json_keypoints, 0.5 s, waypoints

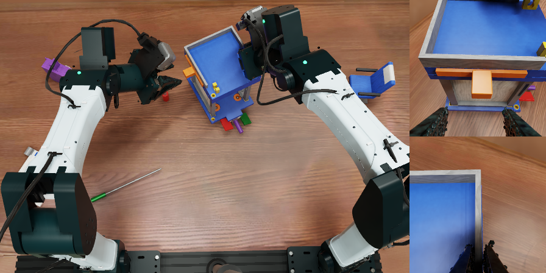R 457 -63 216, 63 31 -71, 43 -90 0, 5. L 406 106 207, 35 -78 -52, -91 -42 2, 39. Camera 18 46 899, 33 -1 -95, -3 -100 0
{"right": {"points": [381.5, -99.8, 301.5, 452.0, -51.7, 216.2, 462.9, -74.3, 216.1]}, "left": {"points": [364.1, 199.2, 269.8, 379.5, 93.5, 207.7, 432.9, 118.5, 206.3]}}

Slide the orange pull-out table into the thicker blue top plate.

{"right": {"points": [381.5, -99.7, 301.5, 452.5, -52.7, 216.2, 462.3, -73.0, 216.1]}, "left": {"points": [357.8, 204.1, 284.3, 373.9, 97.4, 223.8, 428.4, 122.2, 224.3]}}
